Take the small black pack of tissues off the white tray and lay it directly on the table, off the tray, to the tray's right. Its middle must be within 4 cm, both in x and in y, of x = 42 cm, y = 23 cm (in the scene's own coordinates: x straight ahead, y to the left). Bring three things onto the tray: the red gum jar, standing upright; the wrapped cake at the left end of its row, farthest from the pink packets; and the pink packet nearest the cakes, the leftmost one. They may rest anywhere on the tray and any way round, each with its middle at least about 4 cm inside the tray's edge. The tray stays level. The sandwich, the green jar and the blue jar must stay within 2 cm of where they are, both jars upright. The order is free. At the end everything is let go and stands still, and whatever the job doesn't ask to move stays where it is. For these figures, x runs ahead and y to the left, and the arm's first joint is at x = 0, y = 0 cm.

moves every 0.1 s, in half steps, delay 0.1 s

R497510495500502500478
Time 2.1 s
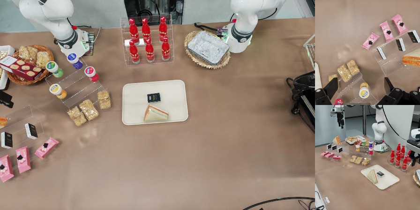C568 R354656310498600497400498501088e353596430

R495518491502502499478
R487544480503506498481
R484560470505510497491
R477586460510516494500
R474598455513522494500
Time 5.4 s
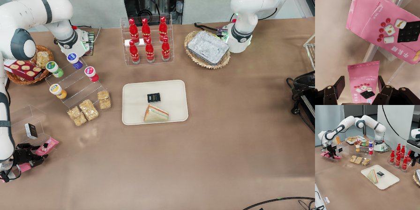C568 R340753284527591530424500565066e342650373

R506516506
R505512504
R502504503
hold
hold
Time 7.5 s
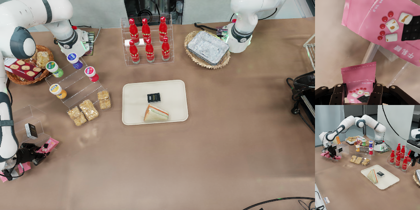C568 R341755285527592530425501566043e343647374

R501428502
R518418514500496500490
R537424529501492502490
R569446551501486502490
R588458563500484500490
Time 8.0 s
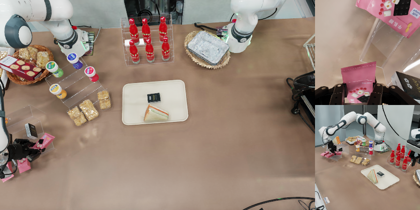C568 R347737289526591531422501562043e346636379

R598478571498484501490
R596488572498482501490
R599500573498480501490
R600504570498480501490
R598508571498478501460
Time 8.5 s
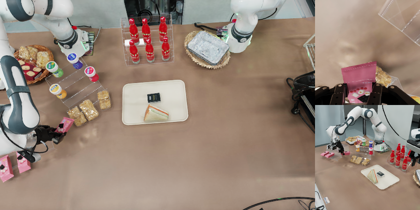C568 R377732309520591535411501546041e357619392

R597510569501478502460
R599514568501478502460
R598516567498478501490
R596518568498478501490
R596520568498478501490
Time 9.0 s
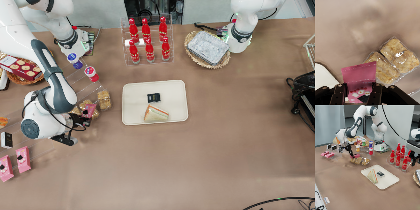C568 R401735326512591539404501528041e365613399

R597524565498478501490
R597526565498478501490
R598528567500480500490
R598530564500482500490
R595536561498484501490
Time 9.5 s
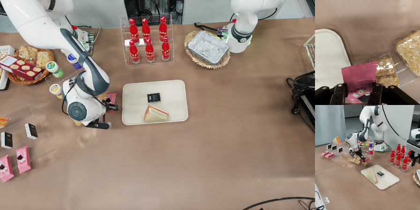C568 R428742345504591541400501507041e374613402

R593536560498484501490
R582534553500486500490
R571532543500490500490
R552528527498494501490
R543526523498496501490
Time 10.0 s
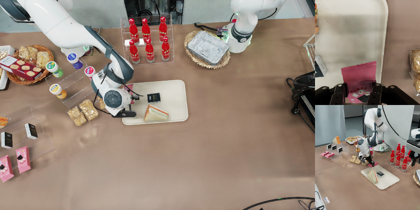C568 R450751360499591541400501495041e384618401

R525520513
R512516504500498500490
R503506498
R503500498
hold
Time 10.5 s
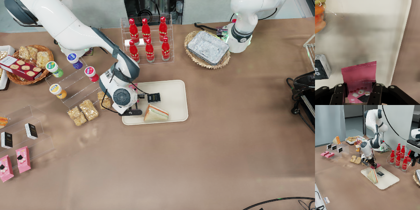C568 R455755363498591540400501493041e387621400

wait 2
R504512500
R510522501500502500490
R510532501
R506532499
R501522497
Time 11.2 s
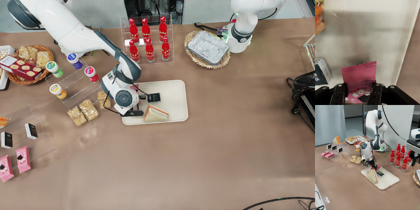C568 R456759363498591541400501493041e388623399

R501516497
R502508499
R502504499
hold
hold
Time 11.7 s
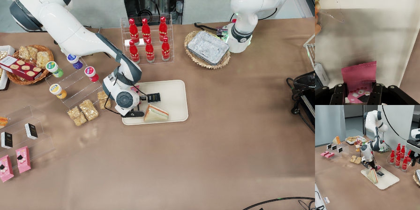C568 R456762363498591540400501493041e389625398

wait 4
R500500500500502500540
R500500500500502500540
R500498500500500500540
R500498500500500500540
R500488496500500500531
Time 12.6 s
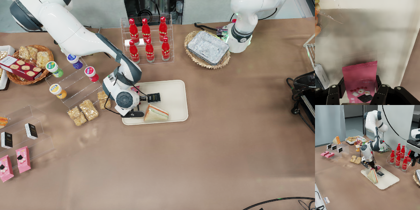C568 R456762363498592540400501494061e389625398

R501478490500500500523
R495450480500498500514
R488432472500496500506
R448430469498490501500
R413440474497486499500
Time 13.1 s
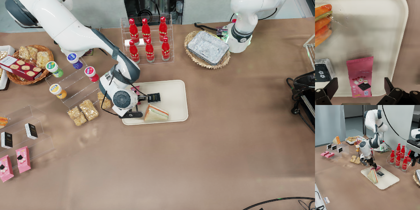C568 R454751358497592539400501491088e386621400

R380464485494482499500
R368476492493478497500
R378492500494480499500
R393502503494484499500
R417508502496488500500
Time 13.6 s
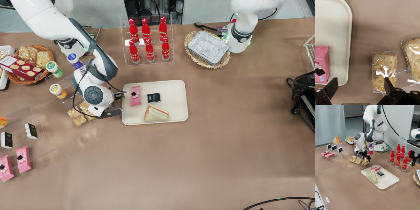C568 R424743354492593535403501474088e374609408

R433510506497492499500
R461510505497494499500
R476510503
R492506503
hold
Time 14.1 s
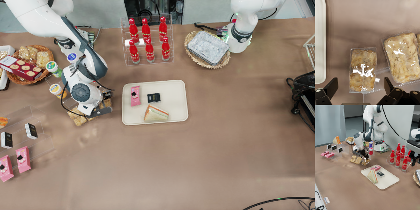C568 R412746355491594532405501469088e370606411

hold
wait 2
R500508493
R503516486500504500500
R506536487500508500500
R507552493502510499500
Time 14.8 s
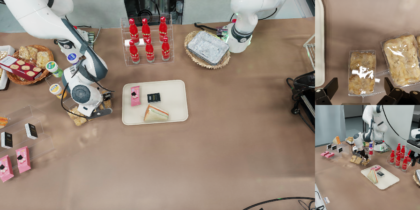C568 R412748354491594532404501470088e371607410

R503550505
R499540510
R497528511
R499526510
R500522507
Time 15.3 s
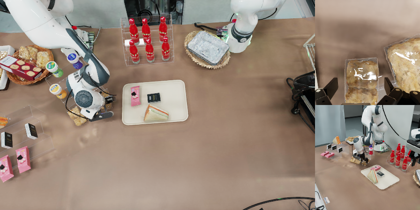C568 R412759355493594533404502474088e373611404

R499518506
R499512506
R499512503
R501506502
hold
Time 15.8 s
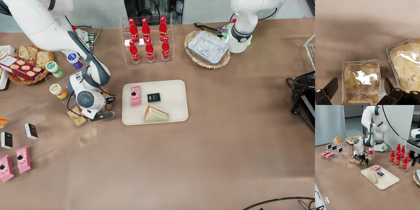C568 R411762356493594533404502474088e373612403

hold
hold
R500500500498500501460
R500500500498500501460
R498500501500500500460
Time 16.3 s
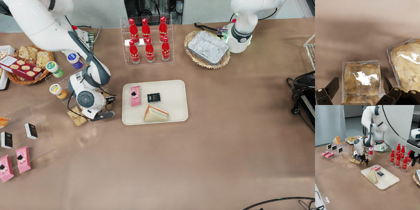C568 R412762356492594533404501474080e373612403

R498500501500500500460
R500498500500500500460
R501500502500500500460
R501490502500500500460
R501480502500500500460
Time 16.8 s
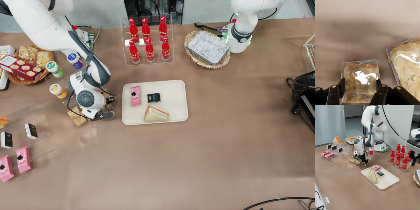C568 R411762356492594533404501474056e373612404

R517456501498500501460
R534438502497502499490
R574440506494504499490
R601452508492506498490
R621474510490508499490
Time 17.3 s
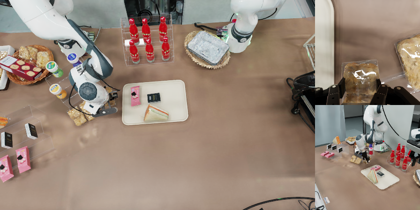C568 R422750357494595529403501475056e374608409

R625484508489508497490
R624494503486508497490
R624500503487508498490
R625504505486508500490
R626508502485510498490
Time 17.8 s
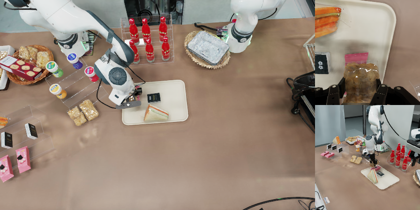C568 R455747360498598518402501482056e384612410

R623512501485510498490
R621514502487508498490
R622516500487508498490
R622516500487508498490
R606518500490506499490
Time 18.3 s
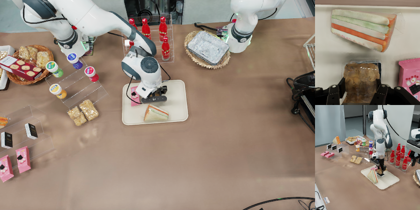C568 R488751362501600506401502490056e399623409

R593516499491504501490
R570514495494504501490
R560512498
R537510498
R520508495498502501490
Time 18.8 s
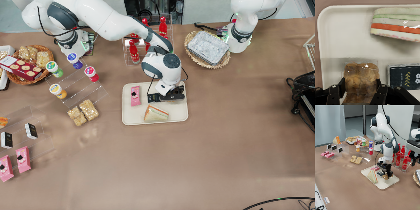C568 R508756363502600501400502493056e411636409

R507504496
hold
hold
R500498496
hold
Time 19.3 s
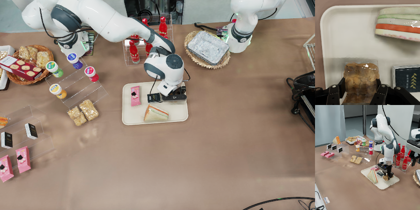C568 R510757363501600500400501493056e412639409

hold
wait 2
R501510502
R501522502
R501530502
R502530499
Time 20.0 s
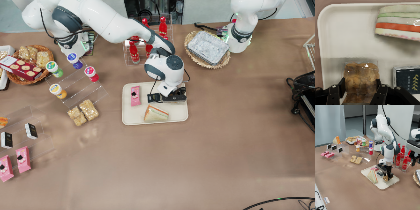C568 R510760363501600500400501493056e413640409

R501520497
R501514497
R502506499
hold
hold
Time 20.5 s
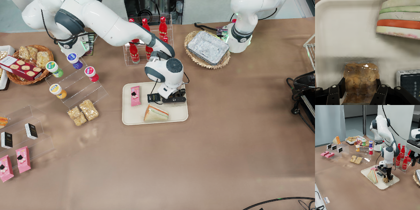C568 R510764363501600500400501493056e414642408

hold
hold
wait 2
R500500500499500498532
R500500500500500500532
R498500501500500500532
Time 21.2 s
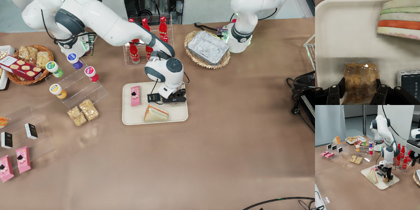C568 R510764363501600500400501493059e414642409

R500498500500500500525
R500486500500500500517
R500478500500500500508
R494460501
R489452502
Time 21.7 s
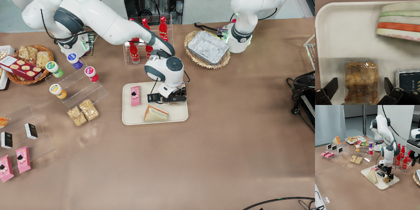C568 R510760362501600499400501493088e413640409

R457452503
R429456504502498499500
R407468506502496499500
R405474507
R420490507500496500500
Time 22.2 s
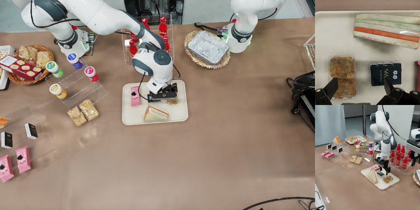C568 R495749362501600499400501492088e403625411

R436496507
R463506504
R480508503
R495506503
hold
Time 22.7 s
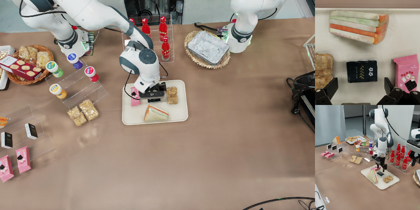C568 R483749363501600499400501491088e397618413

hold
hold
hold
R503510501500498500500
R502518499500496500500
R503538498500494500500
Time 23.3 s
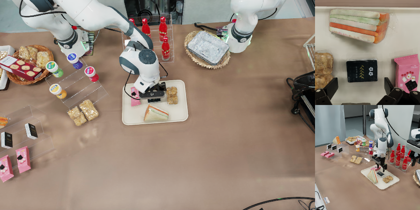C568 R483750363501600499401501490088e397618413

R503548498500494500500
R502546496
R502536496
R502524496
R503522498
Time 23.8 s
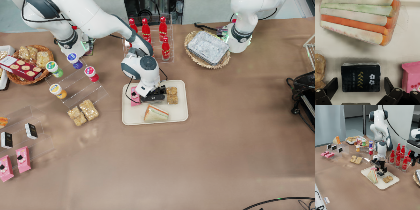C568 R483760363501600500401501487088e400623410

R502520496
R501516497
R501512497
R502508499
R501506497
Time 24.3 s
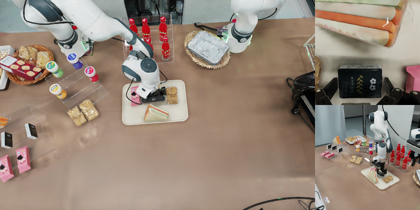C568 R483764363501600500401501487088e401625409

R502504496
R502502496
hold
hold
hold
R500500500500500500460
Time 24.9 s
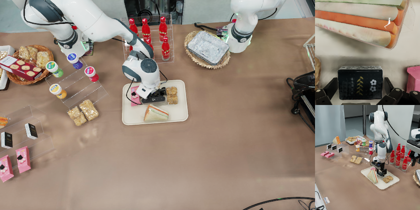C568 R483765363501600500401501487088e402626409

R500500500500500500460
R500498500500500500460
R500498500500500500460
R500490500500500500460
R500480500500500500460
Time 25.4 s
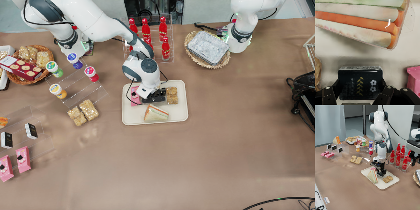C568 R483764363501600500401501487070e401624409

R493450500500502500460
R487428501500506500490
R453426496502514499490
R425440490503518501490
R391470480502524499490
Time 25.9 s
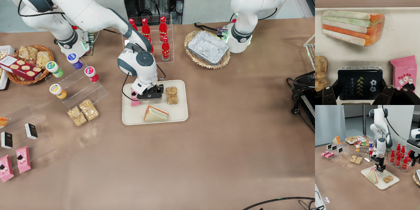C568 R478750361501600499400501494070e395617413

R383482478499530498490
R377500480499534498490
R377508480500534500490
R380518478502532499490
R383522478499530498490
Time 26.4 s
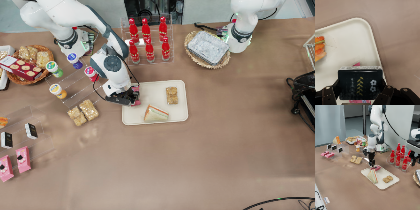C568 R446748355500600500403500524070e381607417

R399524481499526498490
R413524485499520498490
R436522488501514497490
R447520490499508498490
R471516495
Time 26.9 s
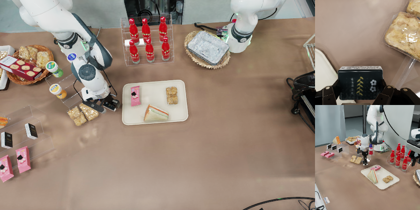C568 R422755350501600499410501543070e375605416

R485514498500502500490
R494508499
R499500498
R502498499
hold
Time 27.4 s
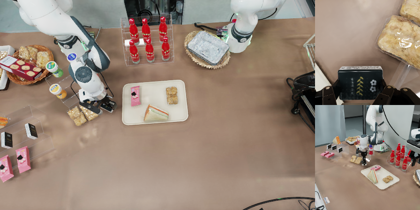C568 R419757349501600499411501545070e375606414

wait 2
R500512500
R500522500
R502532499
R502532499
R502524499
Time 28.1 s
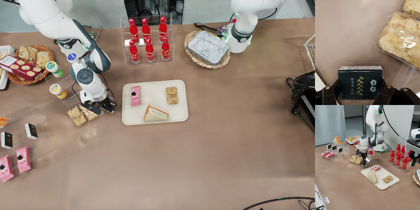C568 R418762349501600499411501545070e377607412

R503516498
R502506496
hold
hold
hold
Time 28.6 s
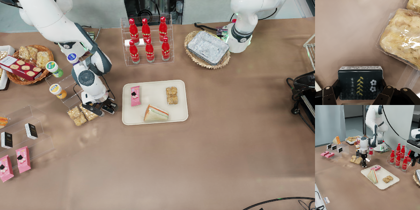C568 R419765349501600499411501545070e378609410

R502500499500500500518
R502500499500500500518
R500500500500500500518
R500500500500500500512
R500488500
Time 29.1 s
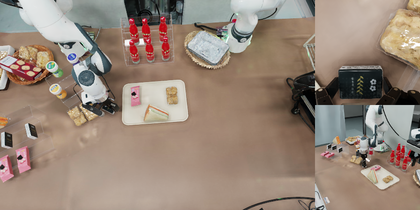C568 R419765349501600499410501545086e378609410

R500478500
R493458511503494501500
R486446523506488499500
R475424544512474500500
R466412556516462499500
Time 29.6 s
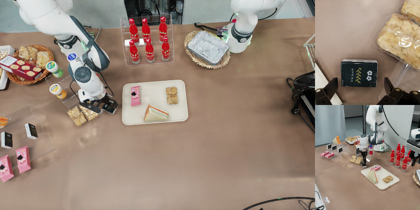C568 R417755352501600502407500537088e373604417

R462400568521454499500
R460402572525446499500
R456406574526446500500
R458408573525448499500
R463418565521456499500
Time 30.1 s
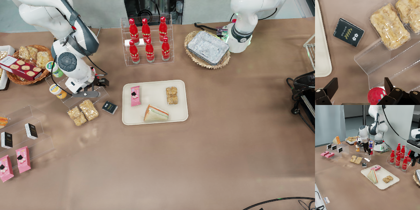C568 R407730370496597522401498490088e361595437

R465428557516466499500
R470450547510476501500
R473462540506484501500
R482482528503490501500
R487492517
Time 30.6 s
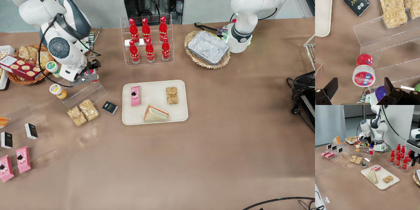C568 R400715383489594531406501465088e354594451

R491500505
R495500503
hold
hold
hold
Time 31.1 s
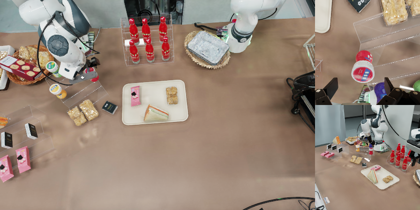C568 R399715384489594532407501464088e353594453

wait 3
R499508503500498500490
R499516506500498500490
R496534509500500500493
R494548513
R497548514
